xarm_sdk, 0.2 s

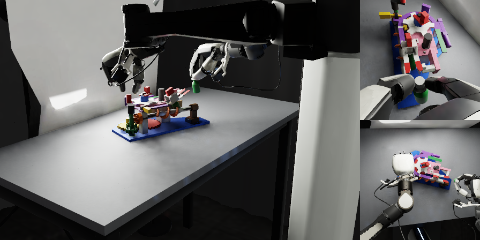R 436 -102 177, 35 62 -70, 91 -41 10, 12, tips -13 -91 78, -13 -52 82, -23 -74 14, -41 -74 7, -58 -73 -5. L 499 157 159, 7 -33 -94, 98 21 0, 30, tips 11 -100 79, 13 -44 78, 18 -72 14, 35 -73 4, 53 -71 -3. Camera -527 1046 492, 64 -71 -31, -74 -67 0
right.set_servo_cartesian([435.9, -101.9, 177.4, 172.0, -44.8, 71.6])
right.set_gripper_position(107)
right.move_thumb(-13.1, -90.7, 77.9)
right.move_index(-12.9, -52.4, 82.4)
right.move_middle(-23.1, -74.3, 14.4)
right.move_ring(-40.8, -74.2, 7.4)
right.move_little(-58.0, -72.7, -4.9)
left.set_servo_cartesian([499.5, 156.9, 159.4, -180.0, 20.0, 101.9])
left.set_gripper_position(274)
left.move_thumb(11.5, -99.7, 78.6)
left.move_index(13.0, -44.1, 78.0)
left.move_middle(18.2, -72.4, 14.1)
left.move_ring(35.3, -72.8, 4.3)
left.move_little(52.6, -71.4, -3.1)

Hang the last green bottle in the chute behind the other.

right.set_servo_cartesian([437.5, -89.2, 166.8, 174.6, -46.7, 68.3])
right.set_gripper_position(0)
right.move_thumb(-13.1, -90.8, 77.9)
right.move_index(-12.9, -52.3, 82.4)
left.set_gripper_position(329)
left.move_thumb(11.5, -99.1, 78.5)
left.move_index(13.0, -44.2, 78.0)
left.move_middle(18.3, -72.4, 14.1)
left.move_ring(35.2, -72.8, 4.2)
